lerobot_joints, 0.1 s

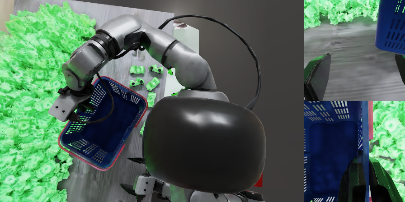R joints -82 -46 44 -6 59 81 26, 311 -37 171, 20 43 -88, 91 -40 1, 8. L joints 55 14 -5 -43 -5 -4 -4, 156 146 88, 94 -13 -33, -13 -99 0, 80. Camera 90 6 733, 2 -17 -99, -99 -12 0
{"right_j1.pos": -82.2, "right_j2.pos": -46.1, "right_j3.pos": 43.6, "right_j4.pos": -6.0, "right_j5.pos": 59.1, "right_j6.pos": 81.3, "right_j7.pos": 26.4, "right_grip.pos": 10, "left_j1.pos": 55.3, "left_j2.pos": 13.6, "left_j3.pos": -5.4, "left_j4.pos": -43.5, "left_j5.pos": -4.5, "left_j6.pos": -3.5, "left_j7.pos": -4.4, "left_grip.pos": 100}

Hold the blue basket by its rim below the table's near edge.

{"right_j1.pos": -82.6, "right_j2.pos": -46.4, "right_j3.pos": 43.1, "right_j4.pos": -5.8, "right_j5.pos": 59.9, "right_j6.pos": 81.2, "right_j7.pos": 26.7, "right_grip.pos": 0, "left_j1.pos": 55.3, "left_j2.pos": 13.6, "left_j3.pos": -5.4, "left_j4.pos": -43.5, "left_j5.pos": -4.5, "left_j6.pos": -3.5, "left_j7.pos": -4.4, "left_grip.pos": 100}
